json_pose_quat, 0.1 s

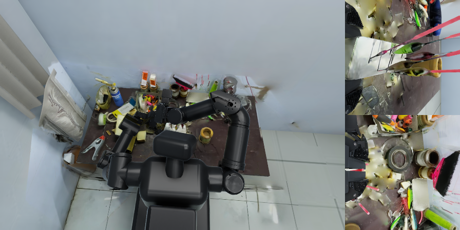R 435 46 233, 54 -16 -83, -19 -98 7, 4. L 417 59 36, -4 -87 -50, -100 5 0, 63. Camera -181 2 1260, 50 3 -86, 7 -100 1
{"right": {"position": [0.435, 0.046, 0.233], "rotation": [0.061, 0.952, -0.083, 0.289], "gripper": 0.004}, "left": {"position": [0.417, 0.059, 0.036], "rotation": [0.363, 0.597, -0.626, 0.346], "gripper": 0.063}}

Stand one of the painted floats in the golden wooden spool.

{"right": {"position": [0.435, 0.046, 0.243], "rotation": [0.063, 0.952, -0.084, 0.289], "gripper": 0.000}, "left": {"rotation": [0.362, 0.597, -0.627, 0.345], "gripper": 0.022}}
